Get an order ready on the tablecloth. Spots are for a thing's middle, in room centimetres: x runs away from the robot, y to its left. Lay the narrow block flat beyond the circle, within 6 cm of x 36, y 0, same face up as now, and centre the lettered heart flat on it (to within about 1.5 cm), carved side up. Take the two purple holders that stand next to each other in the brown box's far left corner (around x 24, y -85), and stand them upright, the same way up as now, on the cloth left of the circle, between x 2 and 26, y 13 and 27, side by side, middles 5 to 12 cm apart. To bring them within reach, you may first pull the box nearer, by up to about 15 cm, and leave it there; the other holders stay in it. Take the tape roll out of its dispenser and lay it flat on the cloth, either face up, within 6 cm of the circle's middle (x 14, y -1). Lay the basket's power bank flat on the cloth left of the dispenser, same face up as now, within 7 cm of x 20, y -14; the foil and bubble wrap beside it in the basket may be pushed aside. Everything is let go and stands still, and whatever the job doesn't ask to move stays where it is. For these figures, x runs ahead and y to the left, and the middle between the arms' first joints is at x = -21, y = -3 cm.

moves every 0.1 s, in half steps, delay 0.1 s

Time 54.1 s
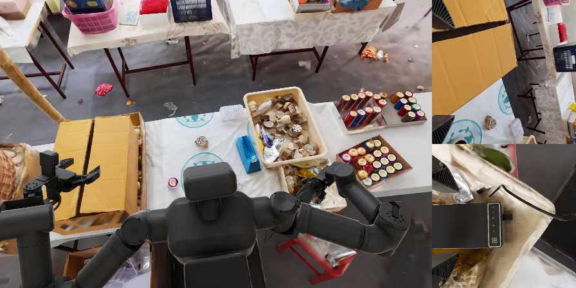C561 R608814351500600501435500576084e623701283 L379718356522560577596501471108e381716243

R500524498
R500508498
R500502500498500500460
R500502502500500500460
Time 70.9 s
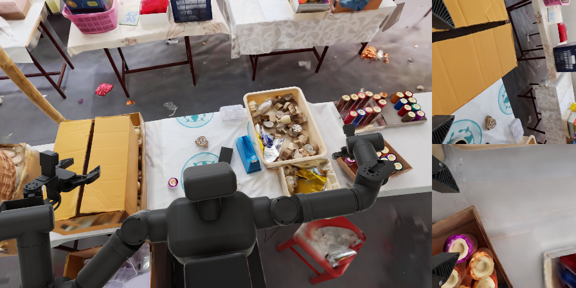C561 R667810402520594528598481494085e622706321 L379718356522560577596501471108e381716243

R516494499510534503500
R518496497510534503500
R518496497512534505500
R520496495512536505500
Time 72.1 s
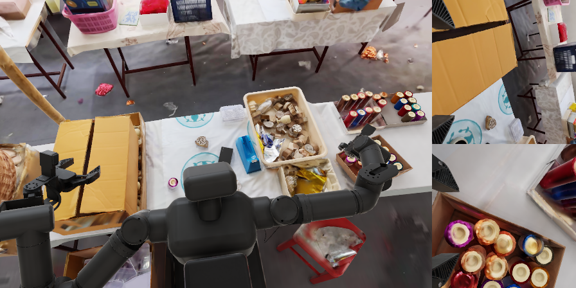C561 R674807403533590530572497431085e623707319 L379718356522560577596501471108e381716243

R512500495506522500500
R506502494502510500500
R502504494
R504502494
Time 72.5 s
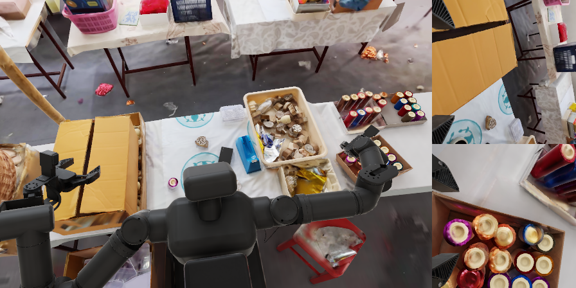C561 R676806403535589529564500423085e623707319 L379718356522560577596501471108e381716243

R500502496
R500502496
R500502496
R502502496
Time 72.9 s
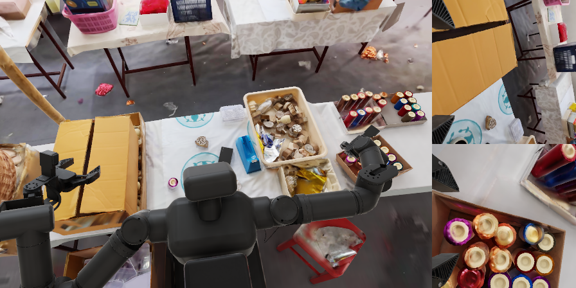C561 R676807402535589529564500423085e623707319 L379718356522560577596501471108e381716243

R502502496
R502502496
R502502496
R502502496
R502502496
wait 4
R502512494500500500473
R501522490500498500473
R499520490498498500479
R500516496498498500493
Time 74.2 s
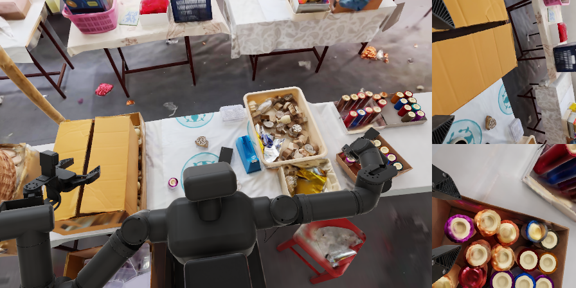C561 R676810400535589529564500423060e623708319 L379718356522560577596501471108e381716243

R500516502
R500514500
R500512500
R500510502
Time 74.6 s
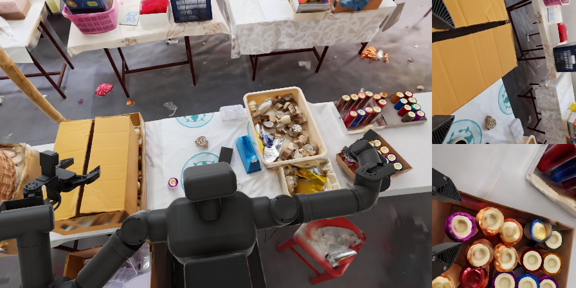C561 R677812400535589529564500423059e623708320 L379718356522560577596501471108e381716243

R500510502
R500512502
R500510502
R500506502
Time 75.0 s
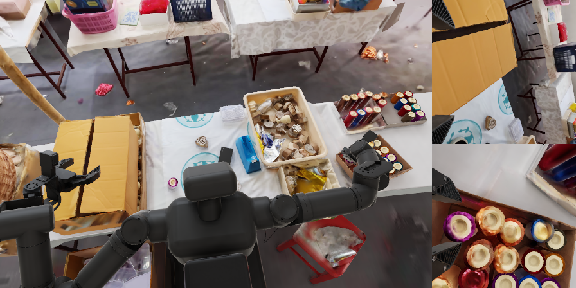C561 R677815400535589529564500423059e622708322 L379718356522560577596501471108e381716243

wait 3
R498500502
hold
R500508502
R502512502
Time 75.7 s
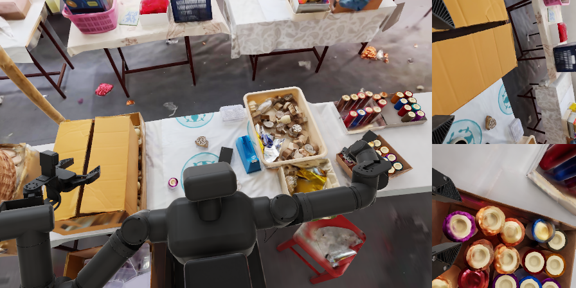C561 R677815401534589529564500423059e622708323 L379718356522560577596501471108e381716243

R502514500
R502512500
R502512500
R502510500
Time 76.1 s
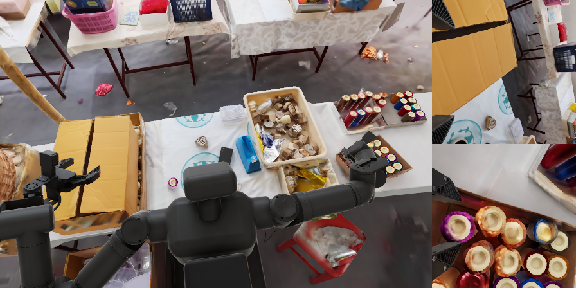C561 R678817401534589529564500424059e621709325 L379718356522560577596501471108e381716243

R502510500
R500510500
R500506500
hold
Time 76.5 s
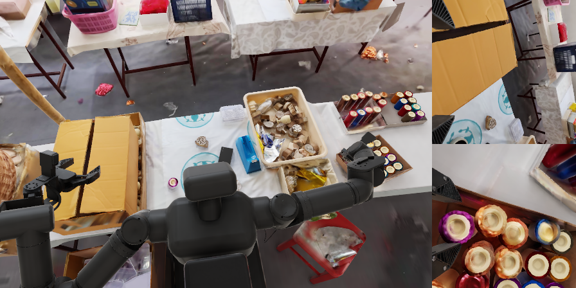C561 R678819401534589529564500424059e621709327 L379718356522560577596501471108e381716243

hold
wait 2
R502500502
R506500504
R506500502
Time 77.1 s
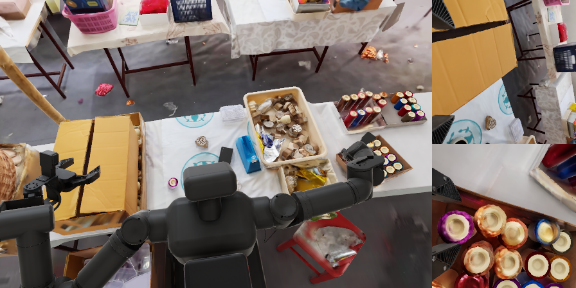C561 R678819402534589529564500424059e620710327 L379718356522560577596501471108e381716243

R504500500
R502500500500500500460
R500500500500500500460
R500500500500500500460
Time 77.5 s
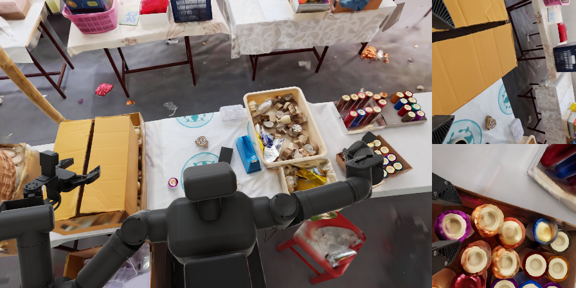C561 R679819402535589529565500424046e620710328 L379718356522560577596501471108e381716243

R500502500500500500460
R498502500500500500460
R498500500500500500460
R488452495
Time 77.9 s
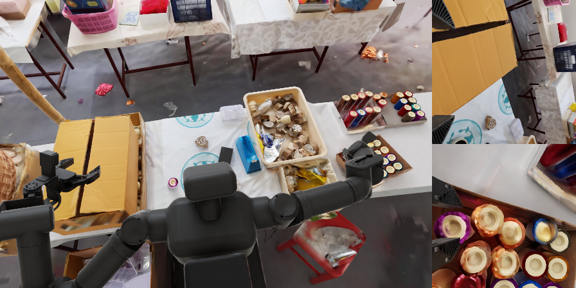C561 R679819402535589529564500423043e621709325 L379718356522560577596501471108e381716243

R478406493
R477374509508502502490
R473370514508500502490
R483370515508500500490
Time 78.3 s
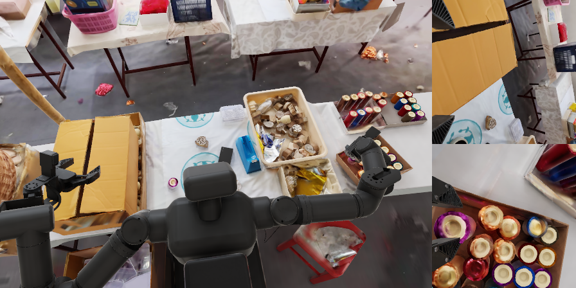C561 R675802398535590526564497423043e624707315 L379718356522560577596501471108e381716243

R491370515508500500490
R497372514506500500490
R499372512
R501420510
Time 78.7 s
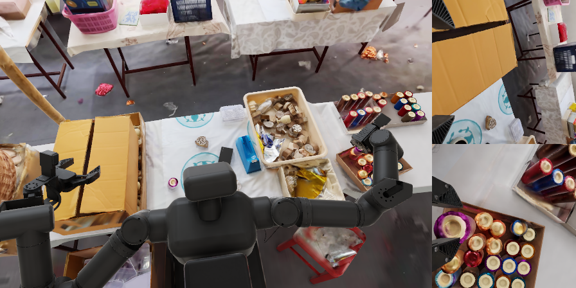C561 R673778399535590527565498424043e625707309 L379718356522560577596501471108e381716243

R504470508
hold
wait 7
R496496508500498500490e500498504
R480490529500492498490e499494516
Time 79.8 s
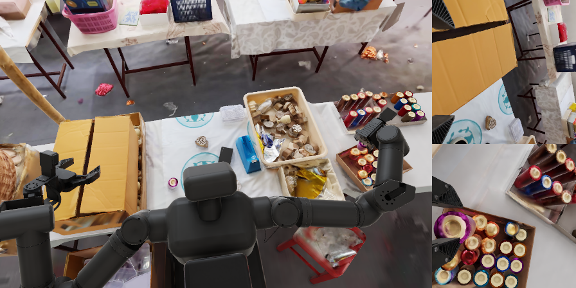C561 R674771400535589529564500424043e625706310 L379718356522560577596501471108e381716243

R458482562500482494490e496486534
R432476590499472490490e493480552
R405474611499466488490e486476567
R372476627499458486490e479474581
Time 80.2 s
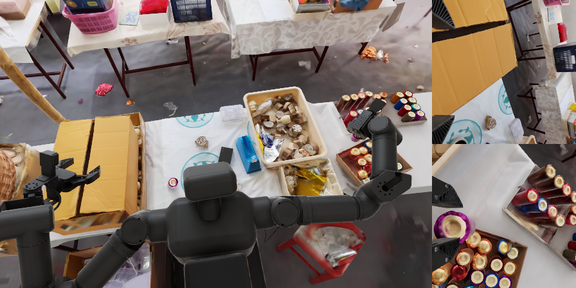C561 R662766417535587535576495435043e622702319 L379718356522560577596501471108e381716243

R342482637497452486490e470474592
R307492637495446486490e458476606
R276504629495440486490e445482609
R241520613495436488490e433488610
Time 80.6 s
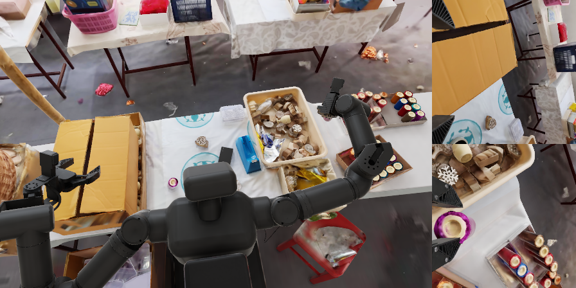C561 R625763444529584546594485468043e614698339 L379718356522560577596501471108e381716243

R212536589492434492490e421496611
R192550560492430494490e407504607
R178560523492430496490e398512598
R170568482490430497490e388518589
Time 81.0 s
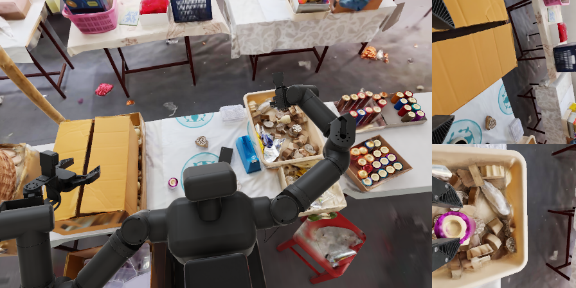C561 R564771458509585551597480516043e598698358 L379718356522560577596501471108e381716243

R303544476494458500490e431514550
R308544452494458502490e429518542
R252556423492446504490e401526550
R302544428490456503490e422520537
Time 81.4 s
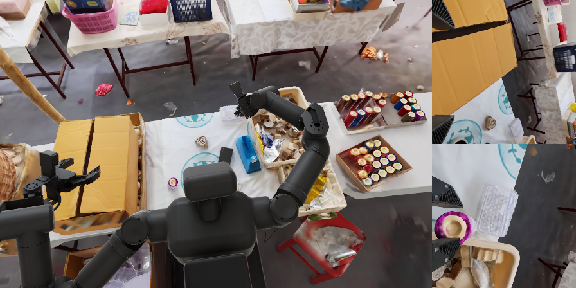C561 R523779452494587549587481545043e584700369 L379718356522560577596501471108e381716243

R325540413492460504490e424524528
R289542381492452506490e404530526
R244550324485440509490e382536525
R286540327489446509490e393534514
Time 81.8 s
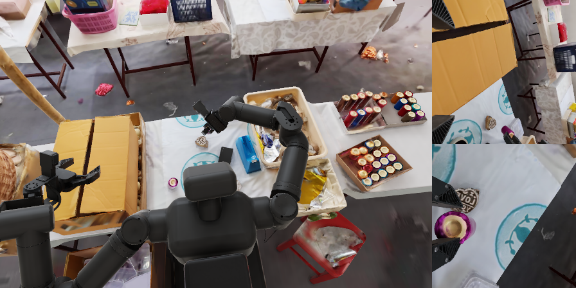C561 R473789425473590535563490577043e562706376 L379718356522560577596501471108e381716243

R324528335489454509490e408532504
R357518343490460507490e418528499
R390510367492468508490e434522496
R424506399494476506490e452516495
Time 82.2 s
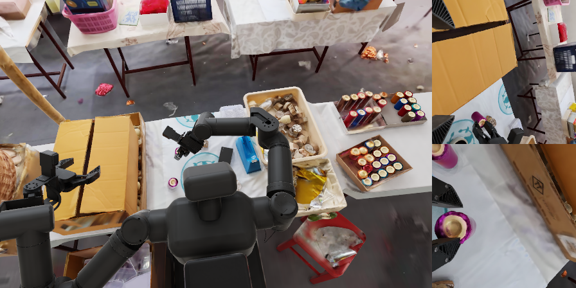C561 R443793395460589519539498592043e546711377 L379718356522560577596501471108e381716243

R457502441496486504490e472510496
R481502475e488506497
R494502492
R498502494
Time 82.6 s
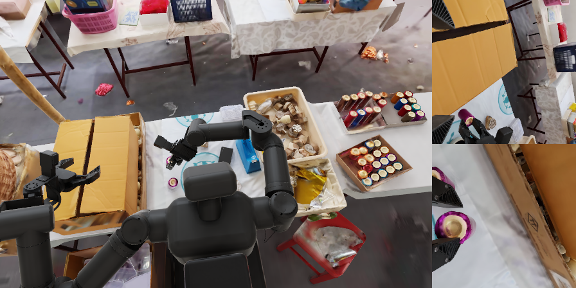C561 R438793389457589516534500594043e541713376 L379718356522560577596501471108e381716243

R498502494
R498502494
R498502496
R498502496
R498500496
R498500496
R498500496
R498500496
R498500496
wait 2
R500526498
R500548498
R504560498
R502556500
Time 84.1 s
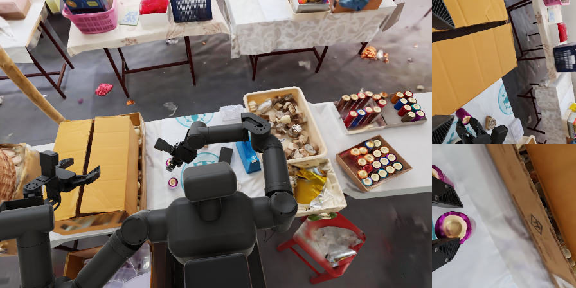C561 R437800388457589515534500594043e541716376 L379718356522560577596501471108e381716243

R502540500
R502528498
R502522502
R502524500
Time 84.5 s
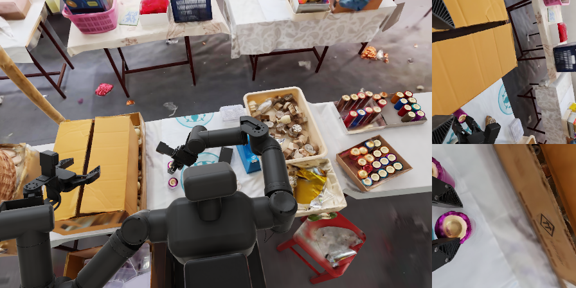C561 R437806388457589515534500594043e540720375 L379718356522560577596501471108e381716243

R502516500500500498515
R502508500500500498515
R502504502500500500513e502510498
R502502502500500500506e502510498
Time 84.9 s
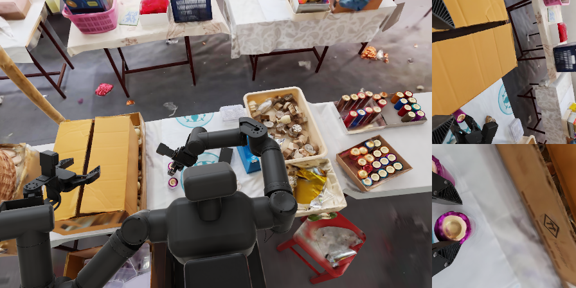C561 R437808388457589515533500594056e540721375 L379718356522560577596501471108e381716243

hold
R502502504
R504502504
R504502504
R518464501
R534426498
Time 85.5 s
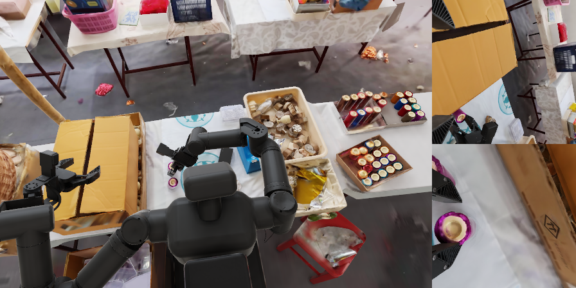C561 R438807387457589515533501594057e541721375 L379718356522560577596501471108e381716243

R543406513
R551410523
R533446520
R509480511
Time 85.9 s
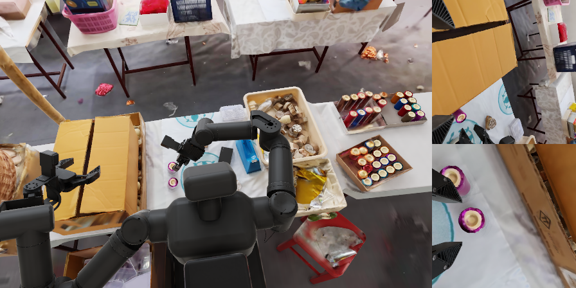C561 R447790389457589515534500594057e550714377 L379718356522560577596501471108e381716243

hold
hold
hold
hold
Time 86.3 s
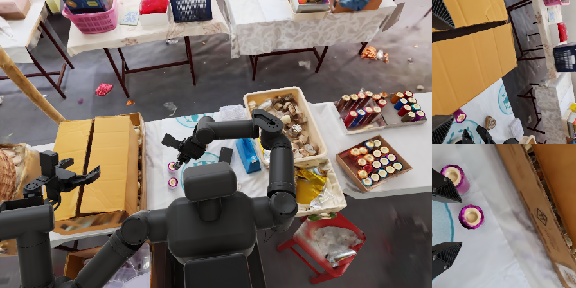C561 R447790389457589515534500594057e551713377 L379718356522560577596501471108e381716243

hold
hold
hold
hold
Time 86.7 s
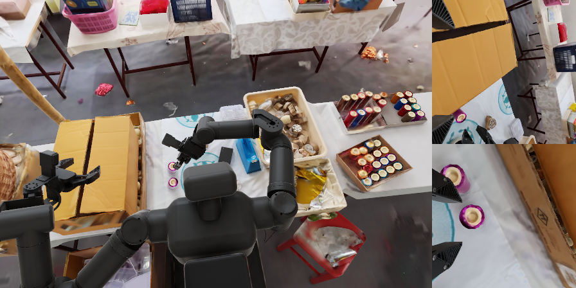C561 R447790389457589515534500594057e551713377 L379718356522560577596501471108e381716243

hold
hold
hold
hold
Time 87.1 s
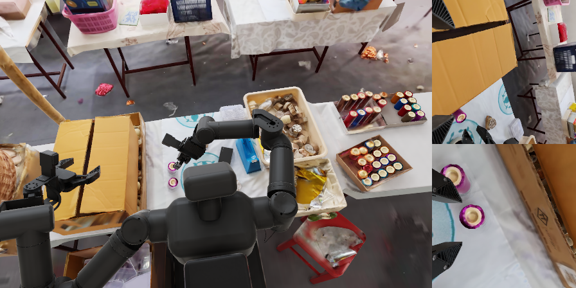C561 R447790389457589515534500594057e551713377 L379718356522560577596501471108e381716243

hold
hold
hold
hold
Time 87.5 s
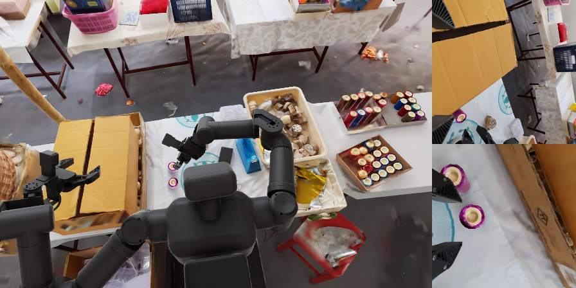C561 R447790389457589515534500594057e551713377 L379718356522560577596501471108e381716243

done
